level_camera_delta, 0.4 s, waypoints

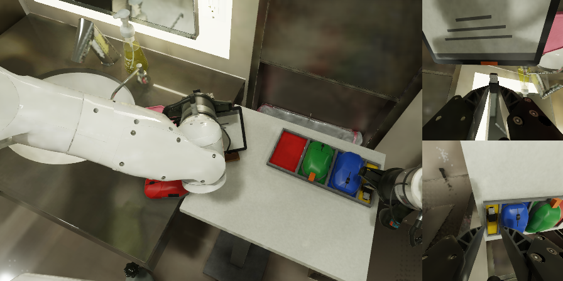R 377 642 306, 10 89 44, -89 -12 45, 24. L -34 562 518, -6 48 88, -99 7 -11, 17. Camera 705, 0 83 57, 100 0 0

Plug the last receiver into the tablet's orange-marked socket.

R500500500500500500499 L506507498501500499483
